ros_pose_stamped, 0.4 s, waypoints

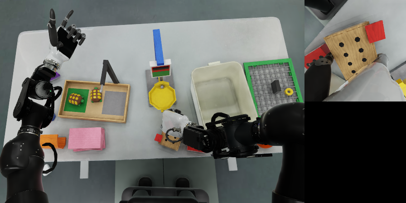R 321 -54 -12, 9 -10 -99, 63 77 -3, 79, tips 51 72 228, 59 173 218, 11 109 168, -6 123 161, -22 138 155. L 639 285 235, 62 -51 60, 63 -14 -77, 94, tips -70 60 227, -75 178 213, -16 105 170, 1 120 164, 17 134 159. Camera 160 -10 869, 29 5 -96, 1 -100 -5
right_pose: {position: {x: 0.3214, y: -0.0544, z: -0.0116}, orientation: {x: 0.334, y: 0.940, z: -0.035, w: 0.058}}
right_gripper: {position: 0.0790}
right_thumb: {thumb_x: 0.0511, thumb_y: 0.0716, thumb_z: 0.2279}
right_index: {index_x: 0.0593, index_y: 0.1732, index_z: 0.2183}
right_middle: {middle_x: 0.0108, middle_y: 0.1092, middle_z: 0.1679}
right_ring: {ring_x: -0.0058, ring_y: 0.1234, ring_z: 0.1611}
right_little: {little_x: -0.0224, little_y: 0.1377, little_z: 0.1553}
left_pose: {position: {x: 0.6394, y: 0.2848, z: 0.2347}, orientation: {x: -0.128, y: 0.430, z: -0.744, w: 0.495}}
left_gripper: {position: 0.0940}
left_thumb: {thumb_x: -0.0702, thumb_y: 0.0605, thumb_z: 0.2275}
left_index: {index_x: -0.0754, index_y: 0.1784, index_z: 0.2131}
left_middle: {middle_x: -0.0157, middle_y: 0.1052, middle_z: 0.1699}
left_ring: {ring_x: 0.0008, ring_y: 0.1202, ring_z: 0.1643}
left_little: {little_x: 0.0175, little_y: 0.1342, little_z: 0.1586}

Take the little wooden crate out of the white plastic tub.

right_pose: {position: {x: 0.3220, y: -0.0536, z: -0.0207}, orientation: {x: 0.335, y: 0.940, z: -0.033, w: 0.058}}
right_gripper: {position: 0.0617}
right_thumb: {thumb_x: 0.0514, thumb_y: 0.0715, thumb_z: 0.2279}
right_index: {index_x: 0.0595, index_y: 0.1734, index_z: 0.2182}
left_thumb: {thumb_x: -0.0702, thumb_y: 0.0604, thumb_z: 0.2275}
